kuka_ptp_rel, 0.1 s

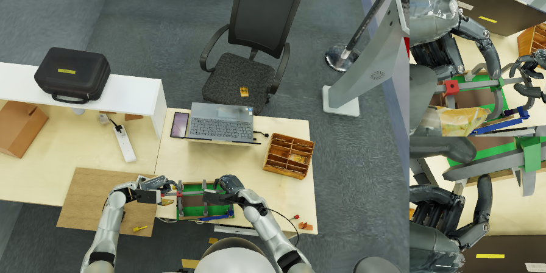R joints -36 -1 36 -86 38 32 25, 406 0 166, -4 50 -86, 94 32 14, 17, tips 28 112 124, 18 136 133, 2 107 74, -19 110 78, -39 109 74. L joints -29 22 -9 -95 0 -58 -8, 344 157 281, -45 -77 -46, -87 49 2, 36, tips 55 -109 117, 59 -152 129, 28 -105 68, 7 -114 72, -12 -119 68. Camera 74 43 1320, 46 1 -89, 5 -100 1

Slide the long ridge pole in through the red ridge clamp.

R: GRIP(19.0)
L: GRIP(40.1)
